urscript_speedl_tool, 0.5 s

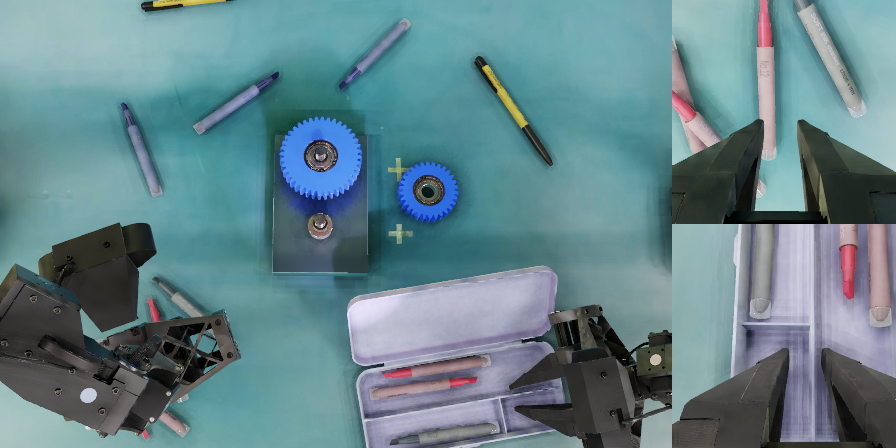R 209 787 -14, -67 73 -13, -18 1 98, 16. L -148 738 27, -3 98 17, 94 -4 34, 16. Camera 804, 2 98 21, 100 -2 0

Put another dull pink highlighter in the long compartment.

speedl(in_tool([0.000, 0.000, 0.001, 0.00, 0.00, 0.00]), a=5) # right
rq_move(191) # right
speedl(in_tool([0.001, 0.000, 0.000, -0.01, 0.01, 0.00]), a=5) # left
rq_move(192) # left
